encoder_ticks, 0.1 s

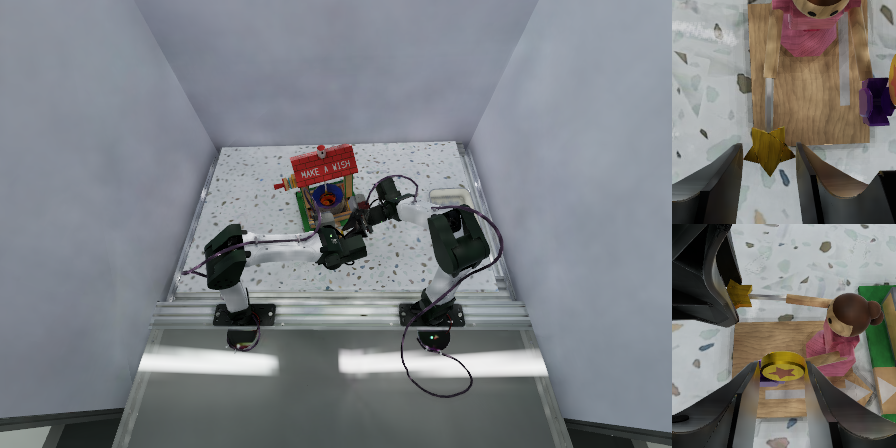R joints 23 96 55 -20 -72 -60, 246 -33 116, -23 94 -26, 97 24 3, 25. L joints -72 101 72 -59 -44 -84, 190 28 86, 66 18 -73, 25 -97 -1, 29. Camera -208 -47 932, 51 5 -86, 1 -100 -5
2312,3140,2671,1826,1228,1361,25,1232,3200,2869,1376,1551,1089,29

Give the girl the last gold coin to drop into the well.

2318,3137,2654,1845,1199,1376,22,1231,3213,2856,1374,1543,1080,25
